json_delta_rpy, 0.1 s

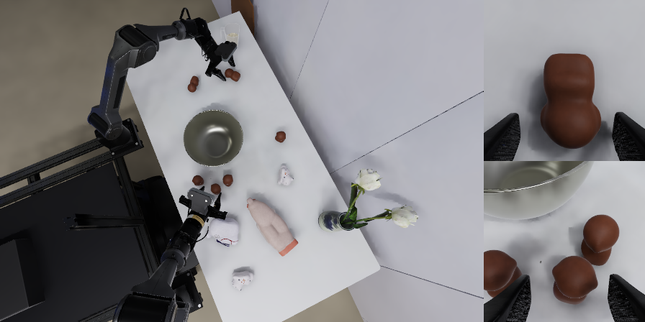R 223 -33 78, 54 54 -65, 71 -70 0, 56. L 477 411 23, 33 -39 -86, -81 -58 -5, 67. Camera 279 -163 953, 10 21 -97, 91 -41 0

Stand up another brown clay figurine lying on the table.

{"right": {"grip": 0.57}, "left": {"position": {"x": -0.4, "y": 0.1, "z": 0.1}, "rotation": {"roll": 0.0, "pitch": 0.0, "yaw": 0.2}, "grip": 0.57}}
